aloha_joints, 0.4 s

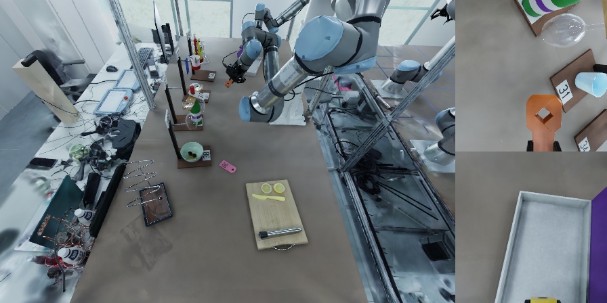R joints 57 -129 103 -13 136 -24, 211 -668 142, 4 34 -94, 99 -13 0, 24. L joints -26 -155 -101 93 94 47, 401 16 274, 33 -40 -85, 74 -44 50, 22. Camera 403 1107 996, 1 -59 -80, -100 -4 2
[-0.458, -2.702, -1.756, 1.630, 1.643, 0.821, 0.25, 0.987, -2.248, 1.798, -0.223, 2.376, -0.424, 0.28]

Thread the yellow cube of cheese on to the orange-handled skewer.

[-0.458, -2.702, -1.756, 1.630, 1.643, 0.821, 0.00, 0.869, -2.087, 2.019, -0.535, 2.291, -0.264, 0.00]
